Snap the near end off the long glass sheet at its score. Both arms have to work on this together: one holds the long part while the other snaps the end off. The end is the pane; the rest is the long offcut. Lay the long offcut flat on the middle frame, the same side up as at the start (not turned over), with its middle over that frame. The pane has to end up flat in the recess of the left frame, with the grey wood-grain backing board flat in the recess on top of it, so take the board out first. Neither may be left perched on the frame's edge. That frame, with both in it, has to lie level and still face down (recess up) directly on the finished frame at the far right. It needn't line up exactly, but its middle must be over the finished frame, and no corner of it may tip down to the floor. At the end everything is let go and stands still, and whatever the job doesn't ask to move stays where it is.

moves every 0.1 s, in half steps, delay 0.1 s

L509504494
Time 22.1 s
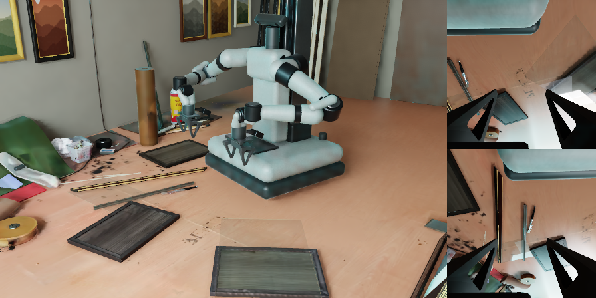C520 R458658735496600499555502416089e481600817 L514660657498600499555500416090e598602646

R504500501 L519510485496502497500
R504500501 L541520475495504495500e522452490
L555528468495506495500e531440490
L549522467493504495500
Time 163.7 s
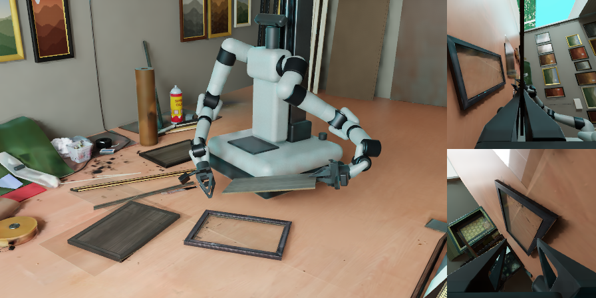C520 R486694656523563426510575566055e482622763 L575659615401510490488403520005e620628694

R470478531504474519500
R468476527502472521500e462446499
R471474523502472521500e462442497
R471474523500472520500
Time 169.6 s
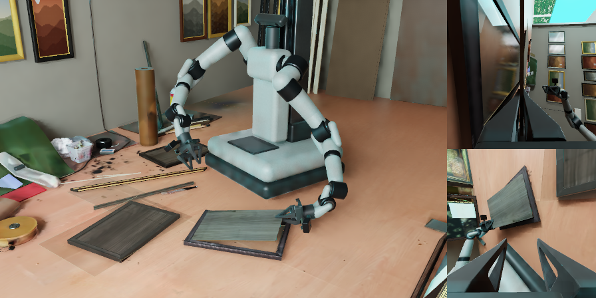C520 R471670668538574444438565544055e466587761 L547702618402517497483401499005e601636680

L493504497498502500496
L492506498496502499496
L494506499494502499496
L498508502492502498496
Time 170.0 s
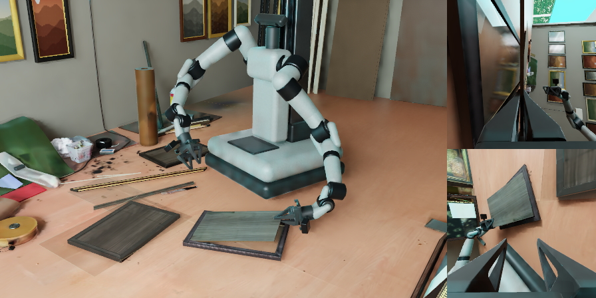C520 R471670668538574444438565544055e466587761 L546702617402517496483402502005e600636679

L499510504492502498496
L501510506494504499496
L501508506
L501506506
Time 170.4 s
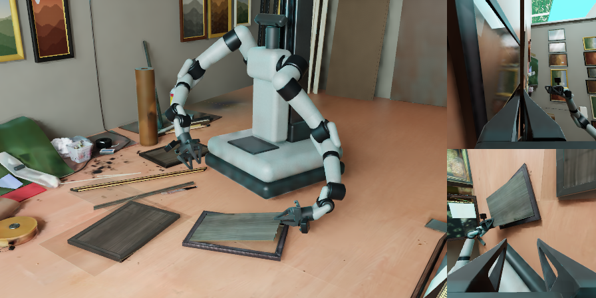C520 R471670668538574444438565544055e466587761 L546703617401517496483402506005e600636679

L501506506
L501504506
L499504506
L501506506
L501506504
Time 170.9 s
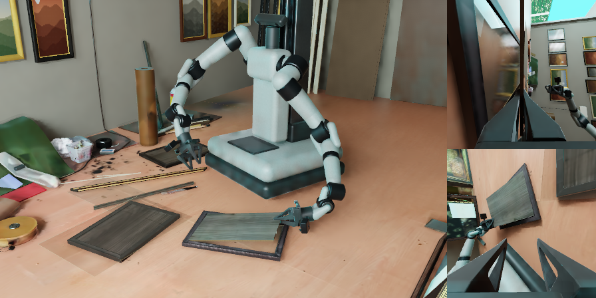C520 R471670668538574444438565544055e466587761 L546703617401517497483402506005e600636679

L501504504
hold
hold
hold
L500504500499498494540
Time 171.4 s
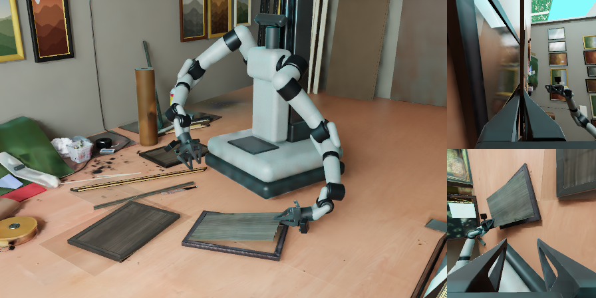C520 R471670668538574444438565544055e466587761 L546703617401517497483402506005e601636680

L500504500498500489540
L498504500495500485537
L497510504496498479516
L499512506496498477505
